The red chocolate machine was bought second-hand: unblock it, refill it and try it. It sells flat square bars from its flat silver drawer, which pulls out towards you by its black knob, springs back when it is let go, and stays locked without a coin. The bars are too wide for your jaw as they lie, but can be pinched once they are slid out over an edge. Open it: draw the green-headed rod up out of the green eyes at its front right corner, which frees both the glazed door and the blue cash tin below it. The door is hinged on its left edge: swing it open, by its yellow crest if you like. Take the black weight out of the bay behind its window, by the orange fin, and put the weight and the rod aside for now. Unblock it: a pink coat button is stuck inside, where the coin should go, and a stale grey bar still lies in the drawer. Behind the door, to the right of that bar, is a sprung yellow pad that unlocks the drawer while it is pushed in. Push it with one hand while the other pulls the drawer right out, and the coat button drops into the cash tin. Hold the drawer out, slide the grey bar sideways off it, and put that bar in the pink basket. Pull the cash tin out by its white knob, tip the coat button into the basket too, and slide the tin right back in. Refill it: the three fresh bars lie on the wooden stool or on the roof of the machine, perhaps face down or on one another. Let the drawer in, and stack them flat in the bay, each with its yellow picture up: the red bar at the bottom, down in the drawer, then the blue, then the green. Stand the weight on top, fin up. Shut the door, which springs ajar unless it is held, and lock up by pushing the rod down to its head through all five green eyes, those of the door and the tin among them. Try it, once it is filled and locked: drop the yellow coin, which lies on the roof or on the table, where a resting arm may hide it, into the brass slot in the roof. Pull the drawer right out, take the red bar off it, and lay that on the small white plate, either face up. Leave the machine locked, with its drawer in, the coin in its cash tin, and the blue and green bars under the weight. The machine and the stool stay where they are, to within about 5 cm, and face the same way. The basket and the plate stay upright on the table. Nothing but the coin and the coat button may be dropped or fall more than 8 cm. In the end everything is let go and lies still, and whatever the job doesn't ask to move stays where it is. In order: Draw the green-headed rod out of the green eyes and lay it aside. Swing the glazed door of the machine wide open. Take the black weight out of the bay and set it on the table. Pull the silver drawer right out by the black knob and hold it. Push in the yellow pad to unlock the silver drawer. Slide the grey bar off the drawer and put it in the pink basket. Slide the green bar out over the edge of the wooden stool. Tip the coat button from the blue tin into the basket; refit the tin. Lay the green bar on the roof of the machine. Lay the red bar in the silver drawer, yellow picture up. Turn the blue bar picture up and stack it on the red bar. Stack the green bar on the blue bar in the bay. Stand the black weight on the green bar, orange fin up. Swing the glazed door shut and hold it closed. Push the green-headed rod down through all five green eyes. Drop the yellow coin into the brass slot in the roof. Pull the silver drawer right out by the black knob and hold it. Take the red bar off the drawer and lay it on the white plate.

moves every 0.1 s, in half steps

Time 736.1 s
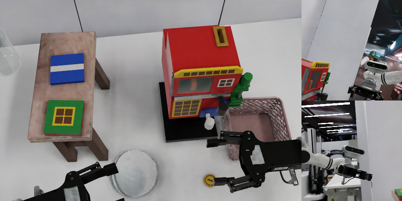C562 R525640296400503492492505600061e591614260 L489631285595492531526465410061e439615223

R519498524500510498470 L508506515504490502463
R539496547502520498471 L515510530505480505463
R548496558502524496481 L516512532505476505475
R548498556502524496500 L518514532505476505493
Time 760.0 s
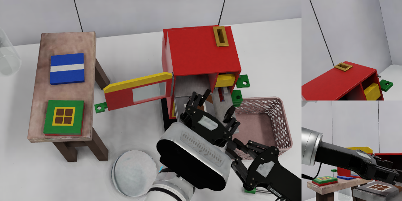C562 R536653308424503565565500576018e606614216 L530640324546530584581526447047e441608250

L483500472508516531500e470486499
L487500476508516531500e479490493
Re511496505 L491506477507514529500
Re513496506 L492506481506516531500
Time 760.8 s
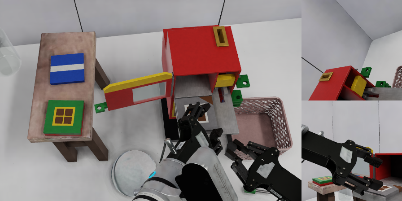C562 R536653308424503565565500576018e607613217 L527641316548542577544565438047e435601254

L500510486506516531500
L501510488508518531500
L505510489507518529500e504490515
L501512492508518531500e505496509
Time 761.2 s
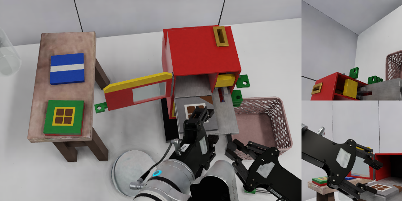C562 R536653308424503565565500576018e608613217 L527643314547548574519577439047e436598259

L503516490507516529500
L507518491507518529500
L507518491507520529500
L503518494507518529500e511496511
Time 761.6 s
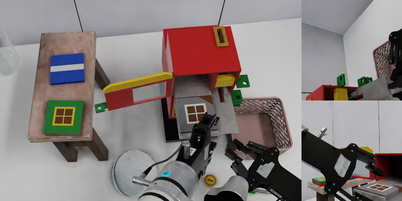C562 R536653308424503565565500576018e608613217 L528646313546554571494582443047e439595264

L500516498507514525500e508504501
L501516494502510516500
Re509496505 L503514494504510517500
Re511496505 L502512498504510517500e508504501
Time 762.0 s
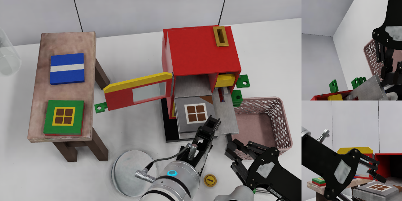C562 R536653308424503565565500576018e608613217 L528648312544557570479582447047e440595265

L502514496504510515500e504508496
L501516494503508512500
L500510496501506508500
hold
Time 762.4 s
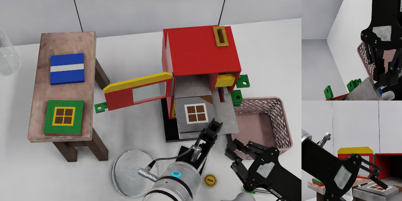C562 R536653308424503565565500576018e609613217 L528651312543559569469581450047e441595265

Le498504496
Le498504496
L500504498
L500502496
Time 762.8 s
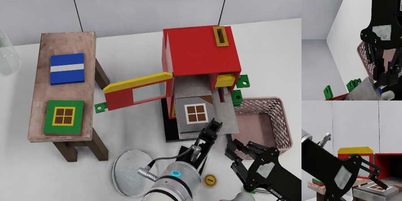C562 R536653308424503565565500576018e609613217 L528651312543559569469581450047e441596264

hold
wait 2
L513504514
L523506529
L526506535
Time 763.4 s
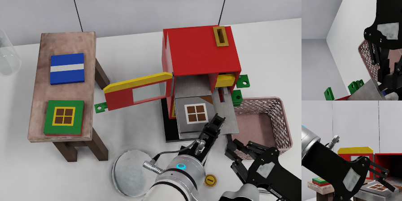C562 R536653308424503565565500576018e609613218 L530652316543559569469581450047e443596265

L527508531e520510500
L516514518e511518489
L506522503
L488516497
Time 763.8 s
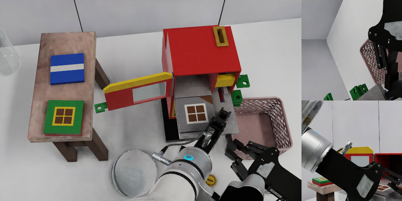C562 R536653308424503565565500576018e609613218 L533655319543559568469581450047e445598264

L478504497
L472500501
L468500500e470504478
L468502498e469506474
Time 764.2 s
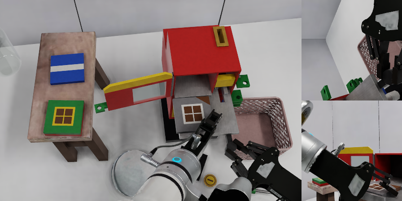C562 R536653308424503565565500576018e609613218 L529655318544559568468581451047e441598262

L466504498
L476498501
L486494500
L486492500511498493500
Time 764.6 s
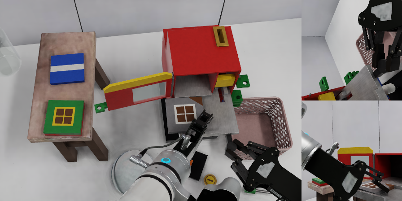C562 R536653308424503565565500576018e609613218 L525653318544557569470582452048e436598258

L482490502524500487500
L472498497526500485500e465550389
L470498499528500485500e474550376
L466502496526498483500
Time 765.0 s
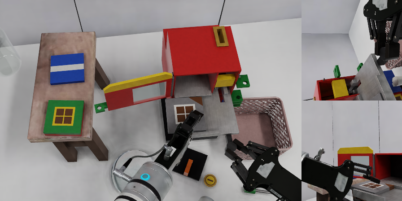C562 R536653308424503565565500576018e609613218 L520652319550537579481593468048e431607239

L467502492526500485500
L469504490525500489500
L475506491523502493500
L483500494521504494500
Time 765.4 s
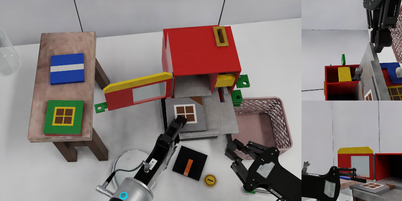C562 R536653308424503565565500576018e609613218 L514653318552521583491598481048e431611225

L490494499514502500500
L490494501510500499500e502502498
L488498499509500495500
L486502498511500495500
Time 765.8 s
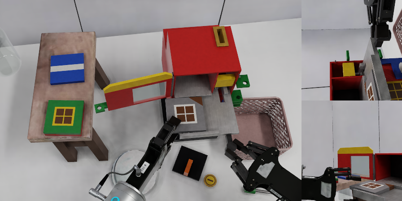C562 R536653308424503565565500576018e609613218 L511652317552511584495599490048e431610227

L490498499513502495500
L492496499513502495500
L494496499508500497500e514510487
Le510508483
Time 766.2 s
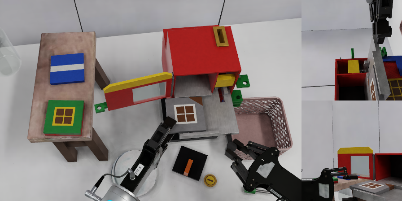C562 R536653308424503565565500576018e609613218 L510652317553504585498600497048e433611228

hold
L498504500
hold
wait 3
L505496507504500498476
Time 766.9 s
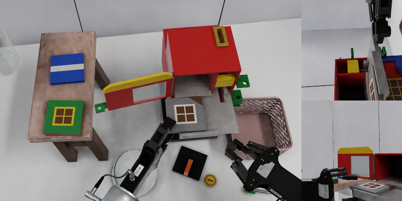C562 R536653308424503565565500576018e609613218 L509652317553504585498600497044e434612227

L511490513507500495476
L511488509504500496461
L506492503502500498473
L502496502502500500487
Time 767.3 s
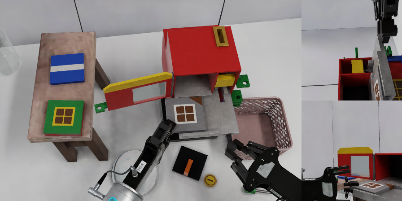C562 R536653308424503565565500576018e609613218 L511650319553500585500600500008e435613228

L502502500500502500493
L502500500500502500493
L500500500500500502493
L494492497
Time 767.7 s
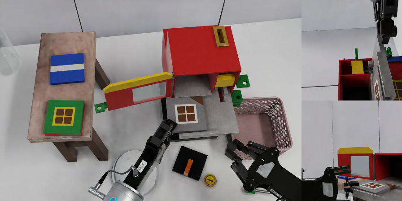C562 R536653308424503565565500576018e609613218 L511650319553500585499600500008e435613228

L488486497
L485476494
L487470488e482492466
R499500530 L490466483e483492458
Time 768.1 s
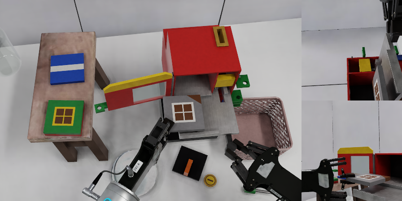C562 R536653309424503565565500576018e609613219 L509645317553501585500600500008e431611224

R497500560 L491466477
R496500552 L494478483
R496500554 L495492495
R496500566
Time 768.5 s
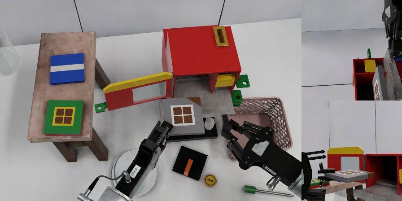C562 R535653320424503565565500576018e609614227 L509642314553501585499600499008e429609219

R498500552 L498496500
R498500536
R500500532
R499500522500502500514
